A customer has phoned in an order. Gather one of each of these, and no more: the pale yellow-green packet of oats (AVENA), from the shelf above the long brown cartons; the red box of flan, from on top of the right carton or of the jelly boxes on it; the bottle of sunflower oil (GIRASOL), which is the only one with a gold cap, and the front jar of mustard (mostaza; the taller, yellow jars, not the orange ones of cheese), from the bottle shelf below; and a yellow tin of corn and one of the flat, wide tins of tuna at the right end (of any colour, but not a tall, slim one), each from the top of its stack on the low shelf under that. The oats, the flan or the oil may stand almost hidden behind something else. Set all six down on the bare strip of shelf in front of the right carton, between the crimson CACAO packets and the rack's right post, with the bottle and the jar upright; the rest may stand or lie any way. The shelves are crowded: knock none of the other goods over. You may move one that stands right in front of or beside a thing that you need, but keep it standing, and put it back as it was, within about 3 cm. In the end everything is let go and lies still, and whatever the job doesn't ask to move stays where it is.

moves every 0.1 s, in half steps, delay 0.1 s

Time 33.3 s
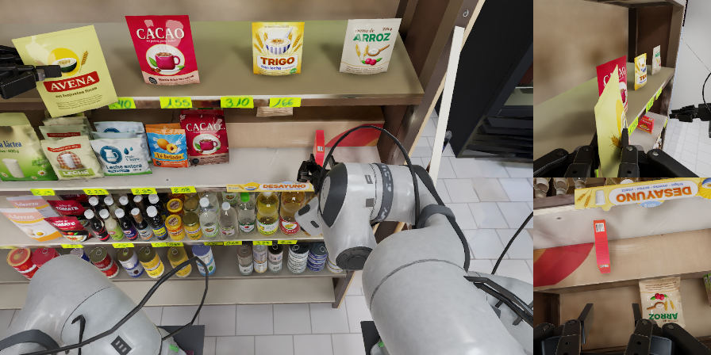C553 R533678397494539592401486500045e559596251 L406607391584527547549499413022e370629247

R513582488471488523500 L581546443506514491490e531534451
R507600497474490525500 L583552456508514491490
R503616505477490524500e576406665 L580556470509514494490
R500606502480492518500e561424650 L563540481510512492490
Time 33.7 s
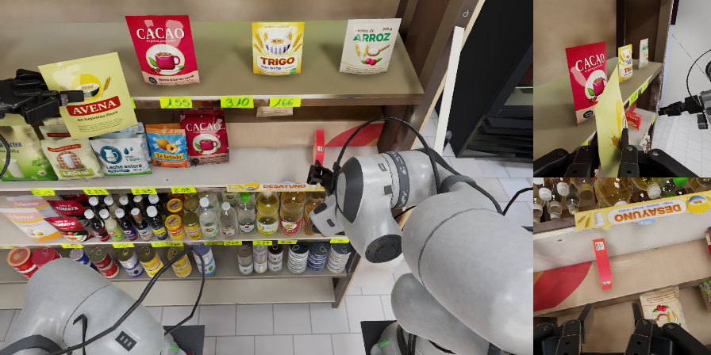C553 R535683397486546588403476497045e569587259 L415616386586527543545497411022e373632242

R498616502483494515500 L562538484510512490490
R497620504489496512500 L564538485512512490490e507512487
R499626506492496511500 L571546484512514490490e506510489
R498610502492498507500 L560534486512512492490
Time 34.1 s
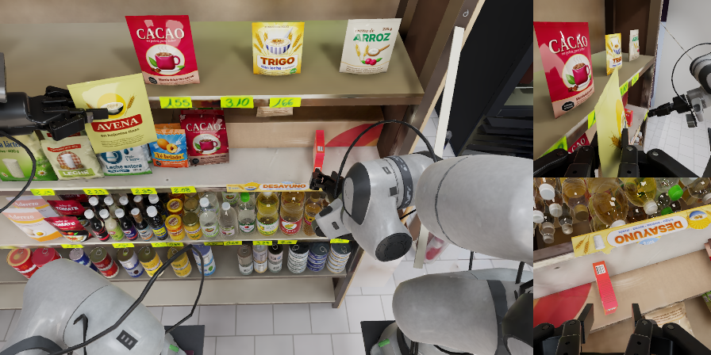C553 R536695399480549585405468496045e575579276 L423625385589527538540496408022e374632241

R498612500495500503500 L560540488510510492490
R498614500500502500500 L563544491510510492490
R500622498503502496500 L569552492510512492490
R504610493501502494500 L559542492509510494490e502492502
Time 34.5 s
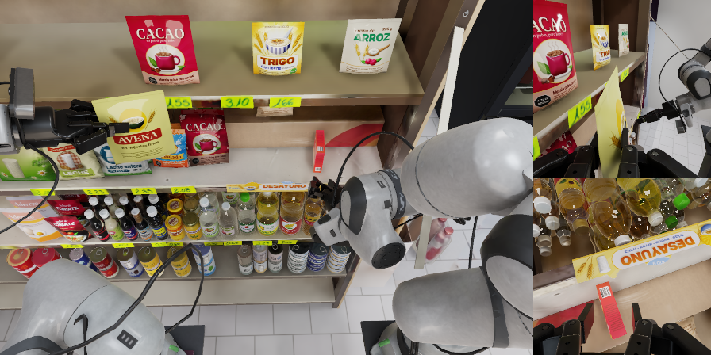C553 R535706401478547585406465496045e574576293 L431633383591526533535496406022e373633241

R510614492505506487500 L562544495509512494490e498488508
R513614495510508480500 L566546497508512493490
R516622493514510474500 L574554499508512493490
R517612487509508475500 L564542499508510493490
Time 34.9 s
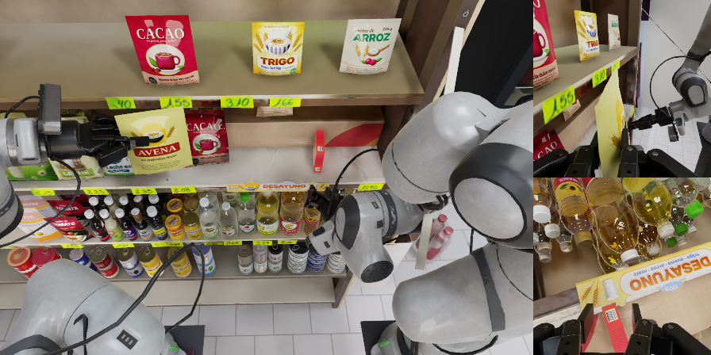C553 R535716402481542589406467496045e571577314 L439642382592525529531497405022e373632242

R518614483508508473500 L569540502508510493490
R515608487512506472500 L571540505508510493490
R517606487515506468500e440616671 L578546506508512493490
R517596485510506471500e439604636 L569536504508510493490
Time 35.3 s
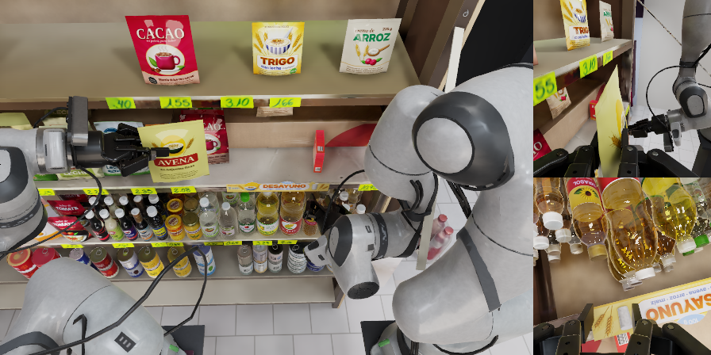C553 R537728403488534593403476496045e567587338 L449652383593525525527496404022e370630247

R522598482510506469500 L571536511508510493490
R524592485515504468500 L574538517508508493490
R530592486517504467500 L581542521508508491490
R528584481514504470500 L572532517508508491490
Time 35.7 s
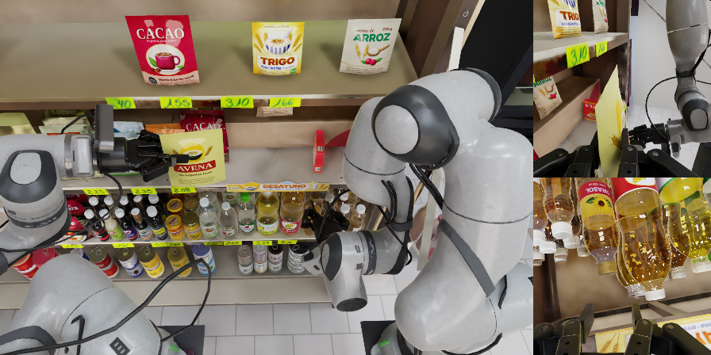C553 R538737403492527596401484497045e560599353 L458659386594525523524497403022e364628255

R529578479510504471500e434610564 L576530520508506493490
R526566481510504473500e437598546 L577530524508504493490
R524556481510504473500 L584534528508502493490
R520544482509502475500 L571526521508504493490
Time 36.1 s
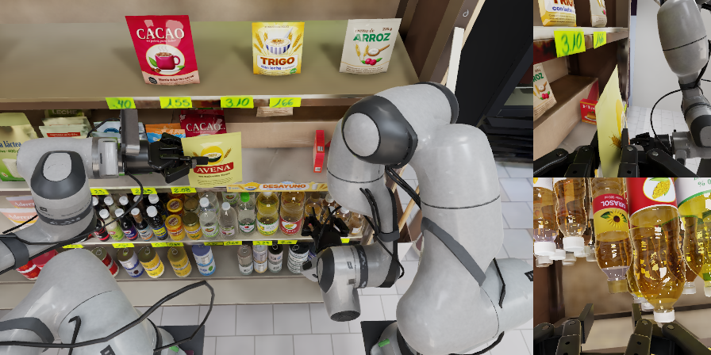C553 R539744403496523597401490498045e554610360 L466665389594524522524497403022e359627266

R521536480504502478500 L577526520505502495490e466504605
R521528480502500482500 L579526523505498495490e468512612
R523520480501500484500 L584530528505496495490
R522516482501500484500 L574526517505498495490
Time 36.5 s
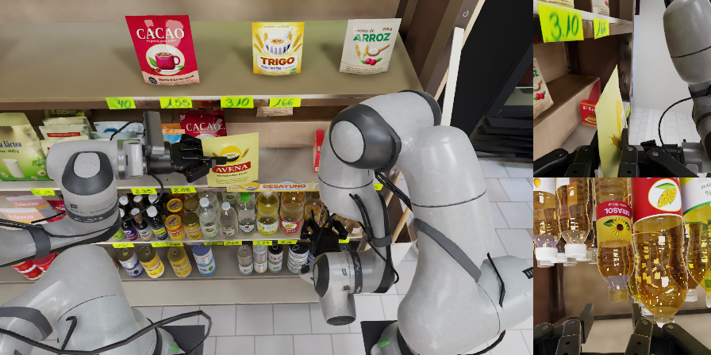C553 R539747403497521598400493499045e550616363 L476670394594524524525498403022e354627281

R521514480501500484500 L581526513505496495490
R516514481500500488500 L583524511505492495490
R510510484500500492500 L587522512506488493490
R506506491 L596520510506486491490
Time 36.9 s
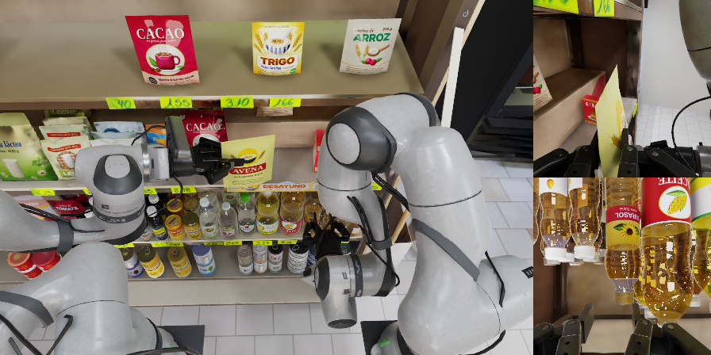C553 R542749401498521598400499499045e549618363 L486678399592527530531499405022e352631302

L602518509504486491490
R502496502 L587508506504488489490
R499496504 L577502524502494488490
R500496502 L564496548502496488490
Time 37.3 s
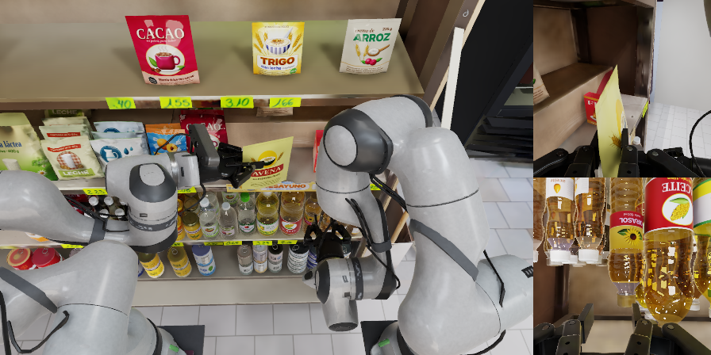C553 R542749400499521598400500499045e548619364 L497683401589527537538500408022e353638321

R500496502 L552494572504498489490
R500496502 L549496586504500491490
R500496502 L551498588504502491490
R500496502 L551500588504502493490
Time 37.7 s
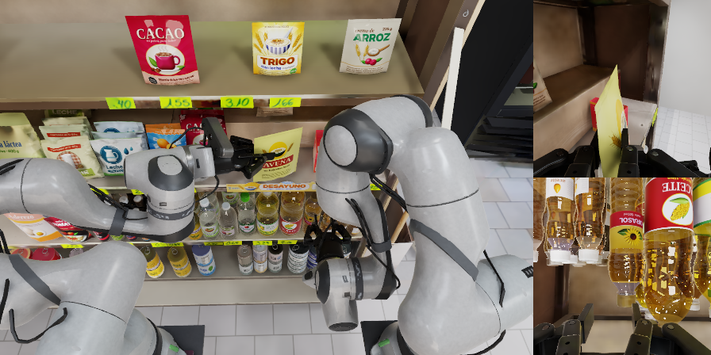C553 R542749400499521598400500499045e548619364 L503684411588526539540499409022e357644335

R500496502e493492492 L553500587504504493490
R500496502e493492492 L554502583506506493490
R498496502 L547498557504506493490
L543500548504508493490
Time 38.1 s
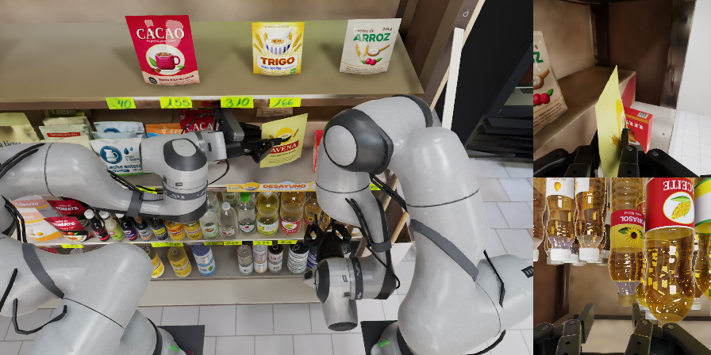C553 R542749400499520598400500499045e548619364 L507686425588526540542499409022e363645345

L539500539504508493490
L535500530504508493490
R502504498 L529508516504508493490
R502504498 L526514501504508493490
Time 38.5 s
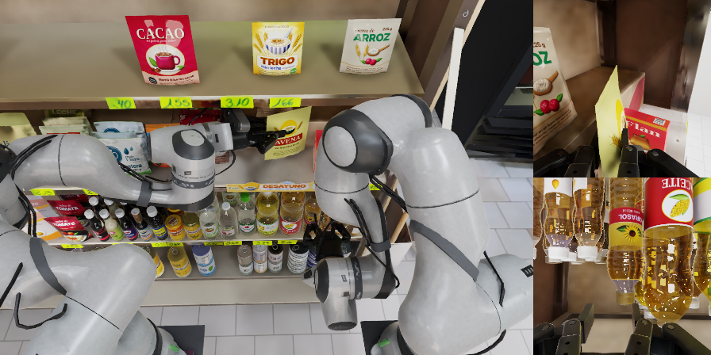C553 R542748401499520598400501499045e548619363 L510687433588526540542499409022e367646350

L522518490504508493490
L521516486506508491490
L519510486506508491490
L521508486506508491490
